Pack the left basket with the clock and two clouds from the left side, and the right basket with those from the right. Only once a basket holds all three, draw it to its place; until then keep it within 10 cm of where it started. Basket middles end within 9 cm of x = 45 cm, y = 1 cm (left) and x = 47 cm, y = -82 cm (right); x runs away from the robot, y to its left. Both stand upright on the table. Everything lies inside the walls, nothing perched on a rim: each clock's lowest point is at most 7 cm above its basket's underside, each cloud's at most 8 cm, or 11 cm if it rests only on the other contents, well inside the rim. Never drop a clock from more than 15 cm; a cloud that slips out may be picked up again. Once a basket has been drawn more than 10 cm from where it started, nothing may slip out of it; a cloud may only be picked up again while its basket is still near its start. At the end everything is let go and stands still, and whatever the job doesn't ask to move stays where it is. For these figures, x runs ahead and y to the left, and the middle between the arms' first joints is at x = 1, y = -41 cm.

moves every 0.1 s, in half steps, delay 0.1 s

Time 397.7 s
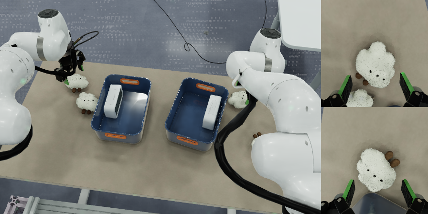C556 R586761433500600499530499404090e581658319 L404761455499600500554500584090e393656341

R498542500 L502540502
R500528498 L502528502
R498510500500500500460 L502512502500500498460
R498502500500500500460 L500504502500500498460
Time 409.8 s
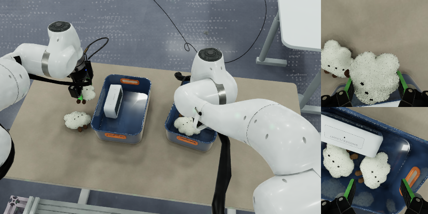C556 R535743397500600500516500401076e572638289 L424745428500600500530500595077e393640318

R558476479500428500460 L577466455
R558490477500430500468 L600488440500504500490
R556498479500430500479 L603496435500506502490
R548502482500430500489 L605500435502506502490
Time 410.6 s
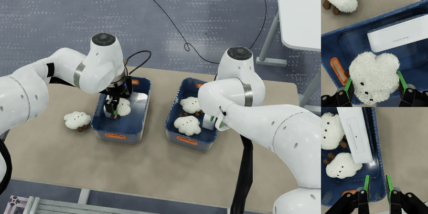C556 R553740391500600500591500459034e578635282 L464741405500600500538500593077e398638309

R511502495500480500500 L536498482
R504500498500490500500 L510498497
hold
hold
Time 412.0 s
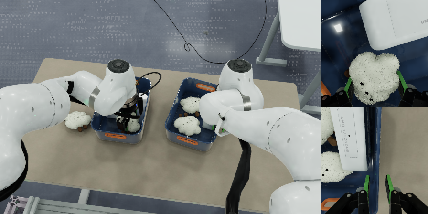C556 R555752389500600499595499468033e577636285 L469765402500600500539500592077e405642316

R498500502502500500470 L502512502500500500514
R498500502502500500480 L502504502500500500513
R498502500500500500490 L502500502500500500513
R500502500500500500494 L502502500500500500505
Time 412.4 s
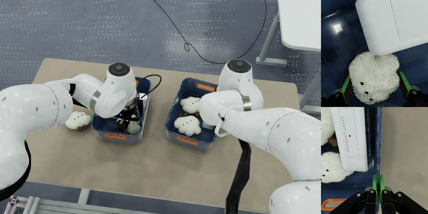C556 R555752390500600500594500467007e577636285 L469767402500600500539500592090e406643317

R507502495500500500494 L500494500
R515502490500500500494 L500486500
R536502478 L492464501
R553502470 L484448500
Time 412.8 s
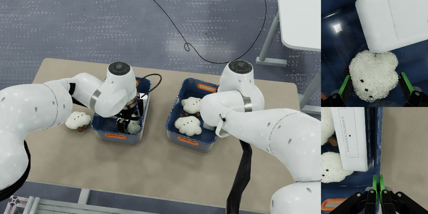C556 R557752388500600500594500467007e579635282 L469765402500600500539500592089e404642315

R575502455 L464434498
R586502447 L451430498498498500500
R598502440 L433440498
R600502440 L429450498
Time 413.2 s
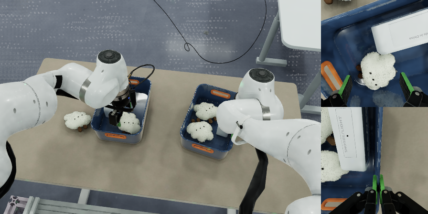C556 R574752378500600500594500467007e583633274 L459750403500600500538500593089e398638309

R600502442 L421468497500498500500
R600502442 L419474496500496500500
R600502440 L415486496500494500500
R600502440 L415494498
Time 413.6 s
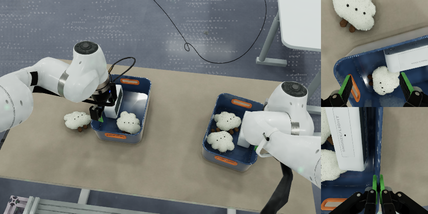C556 R592752368500600500594500467007e587632264 L445745403499600500535501594089e391635303

R596502442 L415502498502496498500
R592502447 L415500500
R575502455 L419500498502498500500
R562502462 L425500499500496500500
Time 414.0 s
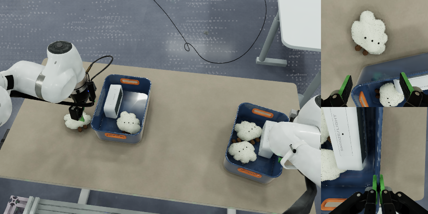C556 R613752355500600500594500467007e590632254 L425745403500600500532500595089e385633298

R537502475 L441502499
R526500483 L451502498
R511500491500500500528 L471500497
R505500495500500500528 L482500498
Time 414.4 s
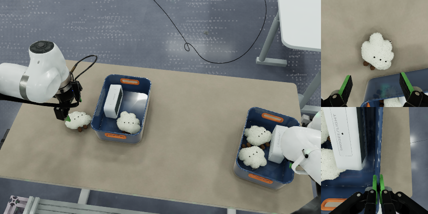C556 R618752352500600500594500467008e590632251 L414745402500600500530500595089e382633295

R502500498500500500526 L492500501
R500500500500500500516 L496500500
R500488500500500500507
R500476502
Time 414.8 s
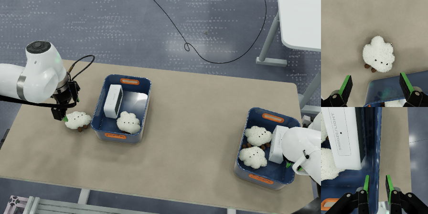C556 R618752352500600500594500467034e590632251 L413745402500600500530500595089e382632295

R500446500500500500540
R502424500500500500540
R502412498500500500540
R502416498498500500540
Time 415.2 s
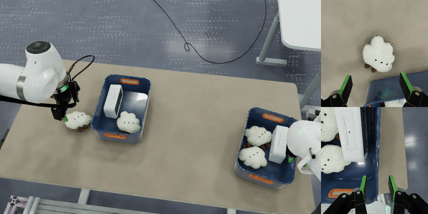C556 R619738352500600501594500467055e590633245 L413745402500600500531500595089e382632295

R500444498498500498535
R500464500498500500525
R500488500500500500515
R500494500500500500506
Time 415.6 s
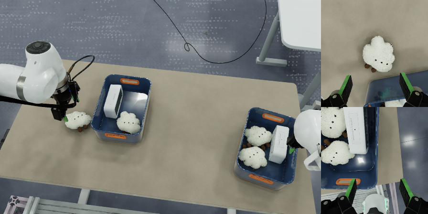C556 R619730352500600500594500467090e589634241 L413745402500600500531500595089e382632295

hold
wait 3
L501518512500486500500
L501536522500474500500
L502574520500476500500
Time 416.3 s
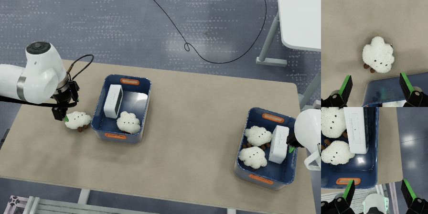C556 R618730352500600500594500467090e589634241 L413747403500600500524500597089e382633296

L503596510500480500500
L502592502500490500500
L502576502
L503544506
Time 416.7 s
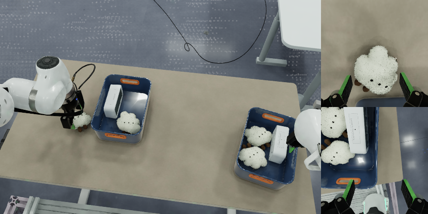C556 R618730352500600500594500467090e589634241 L413766405500600500514500599089e387635306

L500530502
L500512502500498500460
L500504502500498500460
L502502502500500500460
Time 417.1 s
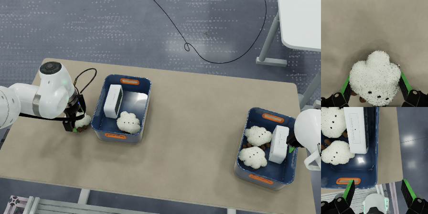C556 R618730352500600500594500467090e589634241 L414769405500600500513500599078e389636309

L500504500500500500460
L500484500500500500460
L500466500500500500460
L500418500
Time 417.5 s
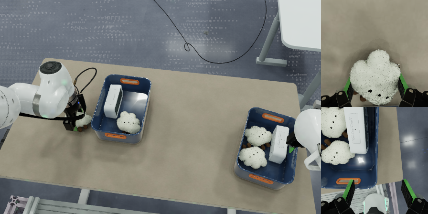C556 R618730352500600500594500467090e589634241 L414768405500600501513499599078e388636308

L498384500
L519382506
L540404513498502500490
L584450530498506500490
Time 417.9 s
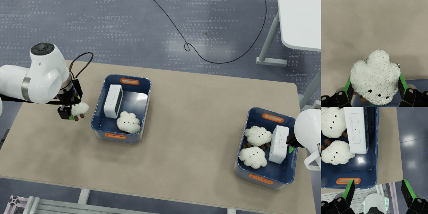C556 R618730352500600500594500467090e589634241 L418745407500600501514499599078e386634301

L606470544498508500490
L623492550498510500490
L623496552498512500490
L621496550498512500490
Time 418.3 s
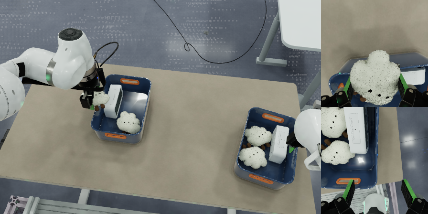C556 R618730352500600500594500467090e589634241 L442741416500600501522499597078e394638310

L621496550498512500490
L612498545500510500490
L604496542500506500490
L568496528498504500490
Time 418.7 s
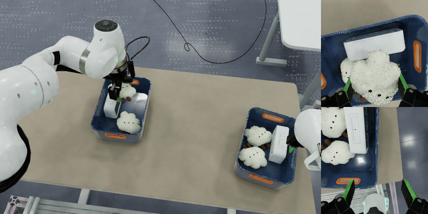C556 R618730352500600500594500467090e589634241 L465742425500600501529499596078e404645321

L543494519
L513496509
L506494503
hold
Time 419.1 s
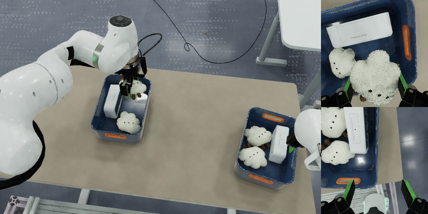C556 R618730352500600500594500467090e589634241 L471741427500600500530500595078e408649326

hold
hold
hold
hold
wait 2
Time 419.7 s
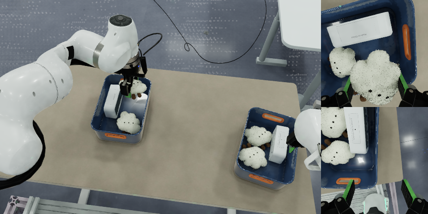C556 R618730352500600500594500467090e589634241 L471741427500600500530500595078e408649326

L500520500
L500540498
L500580500
L500602500
L502598502
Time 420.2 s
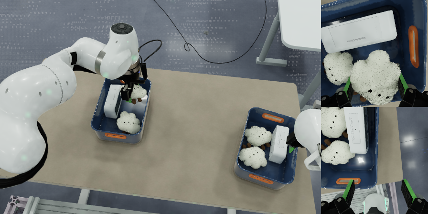C556 R618730352500600500594500467090e589634241 L471752427500600499530501595078e409651328

L502580502
L502544500
L500528500
L500510500502500500514
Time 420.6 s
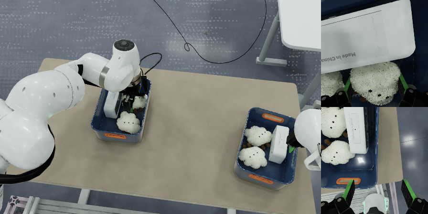C556 R618730352500600500594500467090e589634241 L471767427500600499530501595078e412655331

L500502500502500500512
L500502500502500500512
hold
L498478498
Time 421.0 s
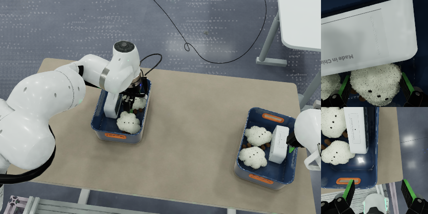C556 R618730352500600500594500467090e589634241 L471768427500600500530500595090e412654331

L498456498
L482410488500518500500
L467382480498536502500
L435388461498566500460
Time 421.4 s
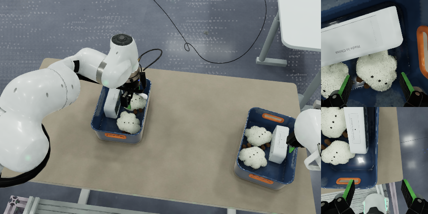C556 R618730352500600500594500467090e589634241 L469755426500600501539499592090e409650327

L413416448500590500460
L405468443500594498460
L439490461500560500460
L443500464500558500470
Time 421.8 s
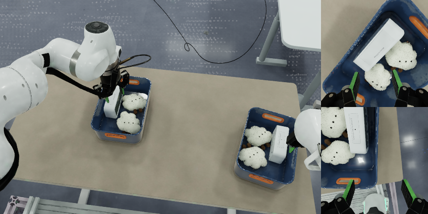C556 R618730352500600500594500467090e589634241 L453740417500600500583500556059e398640315

L465502476502548500481
L442496467502556498491
L437498461500582500500
L446502466500566500500
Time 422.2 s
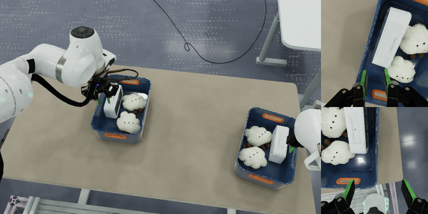C556 R618730352500600500594500467090e589634241 L442740410500600500599500513034e393636308

L464500482502540498500
L491500493500520498500
L498502496
hold
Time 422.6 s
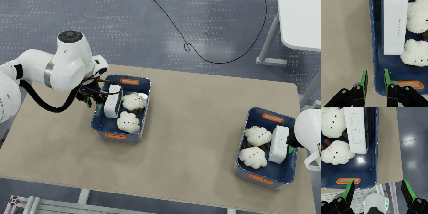C556 R618730352500600500594500467090e589634241 L436740406500600500599500487034e389635303

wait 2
L500516498
L498532496
L498552498
L500558502
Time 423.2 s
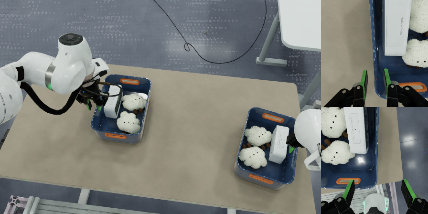C556 R618730352500600500594500467090e589634241 L436746406500600499599500487034e390635305

L502544502
L502526502
L500506500502500500466
L500502500502500500466
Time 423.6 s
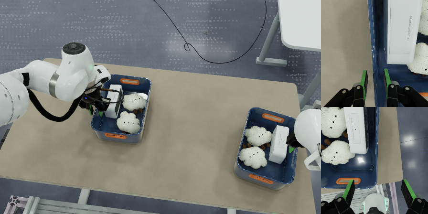C556 R618730352500600500594500467090e589634241 L436752406500600499599500487032e391636307

L500500500502500500470
L500500500500500500481
L500500498500500500492
L500500498500500500494
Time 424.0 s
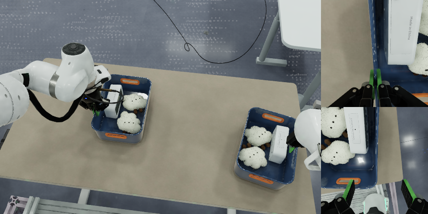C556 R618730352500600500594500467090e589634241 L436752406500600500599499487007e391636307

L489500495500500500494
L479500492500500500494
L452500486
L433500482
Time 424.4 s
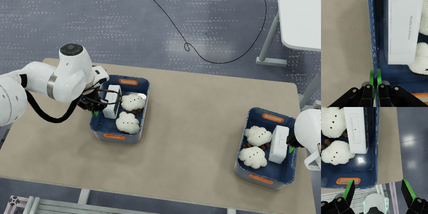C556 R618730352500600500594500467090e589634241 L432752405501600500599499487007e389635304

L406500473
L391500467
L381498464
L381498464
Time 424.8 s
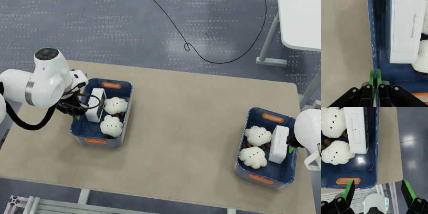C556 R618730352500600500594500467090e589634241 L410752398501600499599499487007e383633296

L383500466
L381500466
L383500466
L385498467
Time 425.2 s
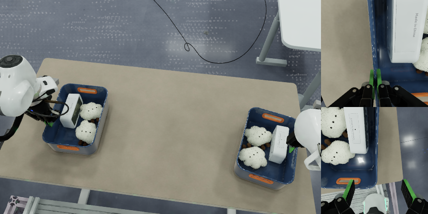C556 R618730352500600500594500467090e589634241 L389752392501600499599499487007e378632287

L406498473
L423498479
L452498486
L467498490
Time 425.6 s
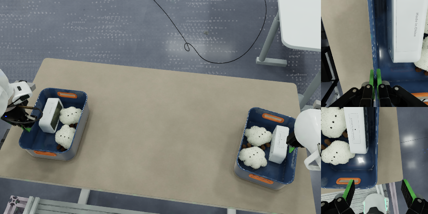C556 R618730352500600500594500467090e589634241 L371752386501600500599499487007e375632281

L487498495500502502528
L496498498500500502528
L500500500500500500525
L500500500500500500515
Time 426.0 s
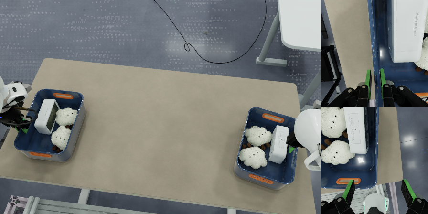C556 R618730352500600500594500467090e589634241 L368752386500600500599500487029e374632280

L500488500500500500505
L500476500
L500446500500500500540
L498426500500500500540
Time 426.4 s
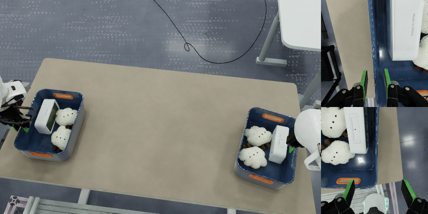C556 R618730352500600500594500467090e589634241 L368747386500600500599500487038e374632277

L498414498500500500540
L498418498498500500540
L500444498498500502532
L500464500498500502522
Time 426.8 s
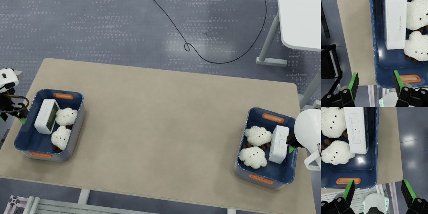C556 R618730352500600500594500467090e589634241 L368732386501600500599499487073e373633271

L500490500500500500512
L498496500
hold
hold
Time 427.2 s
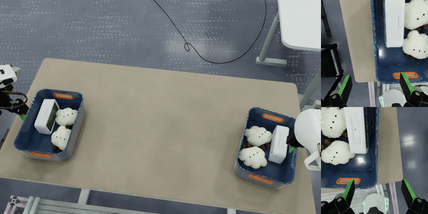C556 R618730352500600500594500467090e589634241 L368730386500600500599500487090e373633270

hold
hold
hold
hold
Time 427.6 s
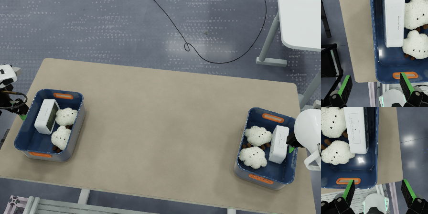C556 R618730352500600500594500467090e589634241 L368730386500600500599500487090e373633270

hold
hold
hold
hold
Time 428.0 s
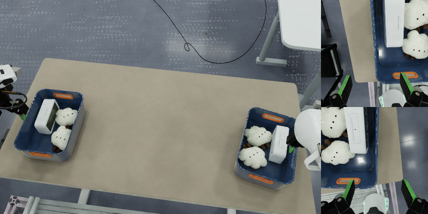C556 R618730352500600500594500467090e589634241 L368730386500600500599500487090e373633270

hold
hold
hold
hold
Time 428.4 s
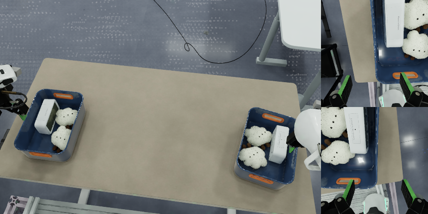C556 R618730352500600500594500467090e589634241 L368730386500600500599500487090e373633270

done
